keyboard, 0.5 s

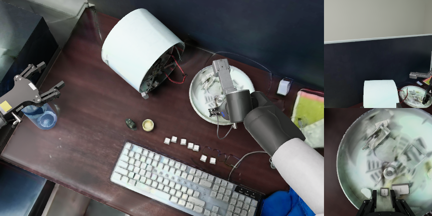R 183 1061 381, -3 96 26, 99 -1 13, 25. L -266 764 364, 71 12 70, 70 1 -71, 65. Camera 1089, 0 94 35, 100 0 0

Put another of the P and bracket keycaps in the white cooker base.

R> a3 r30 s15 z6
